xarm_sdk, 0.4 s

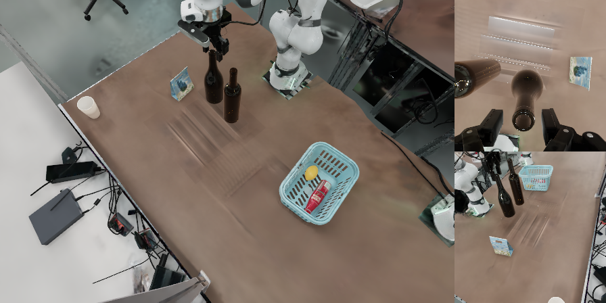R 402 -87 435, -2 0 -100, 15 -99 0, 48. Camera 867 509 1268, -26 -29 -92, -74 67 0
arm.set_servo_cartesian([401.9, -87.3, 434.8, -180.0, 1.1, 8.5])
arm.set_gripper_position(631)

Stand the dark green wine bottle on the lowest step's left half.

arm.set_servo_cartesian([400.8, -89.2, 416.8, -179.9, -0.2, 7.6])
arm.set_gripper_position(626)
